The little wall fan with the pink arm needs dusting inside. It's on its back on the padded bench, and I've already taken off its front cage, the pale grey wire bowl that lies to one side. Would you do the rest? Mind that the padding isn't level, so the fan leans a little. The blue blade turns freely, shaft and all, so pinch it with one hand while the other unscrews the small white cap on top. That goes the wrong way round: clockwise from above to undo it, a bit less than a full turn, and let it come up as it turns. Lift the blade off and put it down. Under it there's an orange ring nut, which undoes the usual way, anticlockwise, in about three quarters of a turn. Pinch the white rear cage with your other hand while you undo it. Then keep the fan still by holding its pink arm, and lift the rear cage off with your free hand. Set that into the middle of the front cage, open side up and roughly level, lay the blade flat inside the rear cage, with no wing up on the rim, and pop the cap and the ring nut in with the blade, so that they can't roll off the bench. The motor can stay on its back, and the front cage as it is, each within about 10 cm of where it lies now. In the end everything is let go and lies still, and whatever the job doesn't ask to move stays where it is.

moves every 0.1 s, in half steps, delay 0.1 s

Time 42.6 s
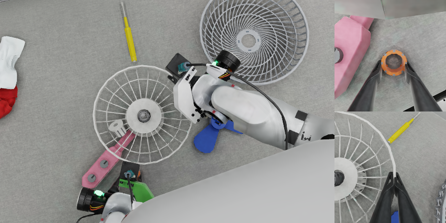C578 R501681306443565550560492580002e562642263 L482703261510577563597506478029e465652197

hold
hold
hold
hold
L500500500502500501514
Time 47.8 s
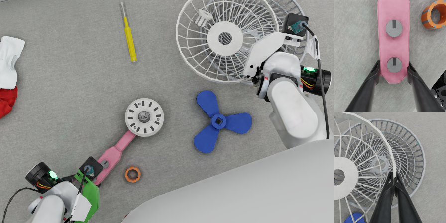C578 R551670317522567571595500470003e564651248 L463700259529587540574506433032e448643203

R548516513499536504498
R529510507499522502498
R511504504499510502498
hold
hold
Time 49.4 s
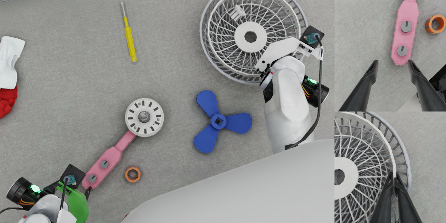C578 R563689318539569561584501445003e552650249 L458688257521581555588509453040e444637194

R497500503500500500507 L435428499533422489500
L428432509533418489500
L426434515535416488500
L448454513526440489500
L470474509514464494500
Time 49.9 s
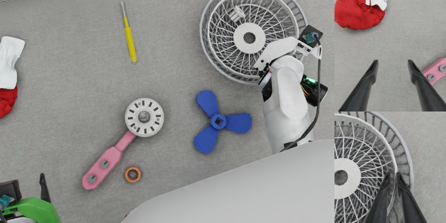C578 R562689319539569561584501445009e552650250 L440670258478560577597503526040e445634184

L486486506507482498500
L497494503
hold
hold
R500490500
R500478500
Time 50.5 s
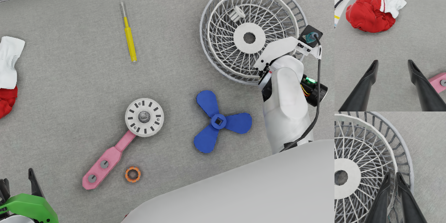C578 R562688319539569561584501445009e553650249 L437668259470557577593500537040e446636184

R500454494501482496528
R497436489502464492528
R485442468504436487516
R471456451506412481500
R463492436507408479500
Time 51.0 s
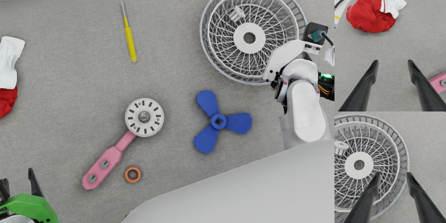C578 R559675315518565574598497480036e560653240 L437668259470557577593500537040e446636184

R458516432506410481500
R456534432504412480500
R458542432504410480500
R458550432504406480500
R459558431505402478500
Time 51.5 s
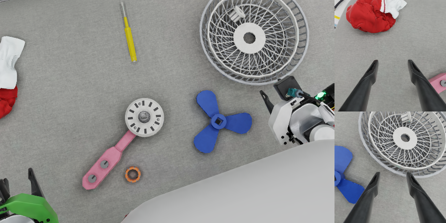C578 R546681298463561570578479559036e578652228 L437668259470557577593500537040e446636184

R461558436505408478500
R465552443504416480500
R476536461504438487500
R486526477503460490500
R493512489500480494500e509490524
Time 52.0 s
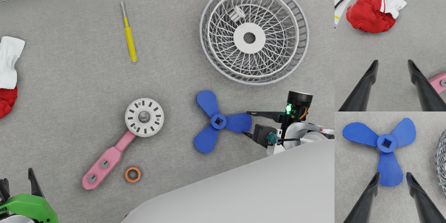C578 R537693284434566534516468593036e586648235 L437668259470557577593500537040e446636184

R499502497e510492516
hold
hold
hold
R495506503501498503500
R490512505
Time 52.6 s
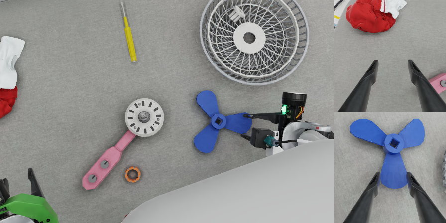C578 R537694283433567530510468594036e586647238 L437668259470557577593500537040e446636184

R478522510499496502500
R468530515499494502500
R471526514
R476520511e477502526
R484514505e488498519
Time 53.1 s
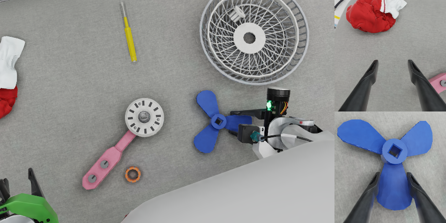C578 R531700286431566528508468594036e580649243 L437668259470557577593500537040e446636184

R492506504
R497502501500500500464
R498502499500500500464
R498502499500500500470
R501502498500498500470
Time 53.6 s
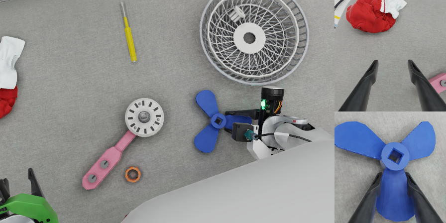C578 R529701287431566529508467594030e579649245 L437668259470557577593500537040e446636184

R501502498500498500470
hold
hold
R503490499
R503478497
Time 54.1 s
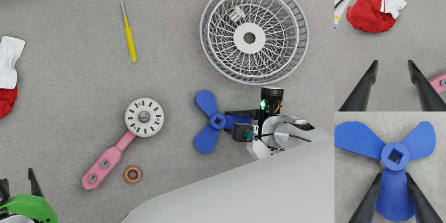C578 R529701287431566528507467594030e579649245 L437668259470557577593500537040e446636184

R507442498499508502490
R512414502497516501490
R527418536495538503490
R537432568492558504490e512492502
R543456597492572504490e487502521
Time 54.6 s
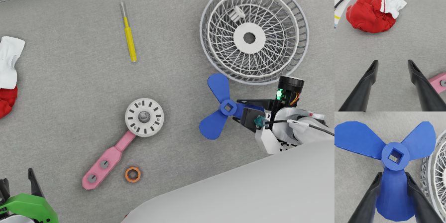C578 R534683294440567543534472590030e583647243 L437668259470557577593500537040e446636184

R545478617492576504490
R543492623492576506490
R543498624492576506490
R527500588496554505490
R513498552499532504490
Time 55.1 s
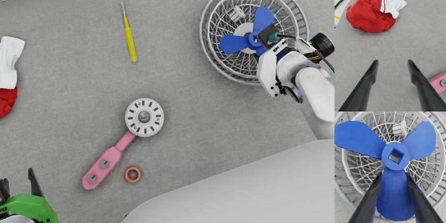C578 R546682323476571566582479553030e574647252 L437668259470557577593500537040e446636184

R507500525499514502490
R500496508
hold
hold
hold
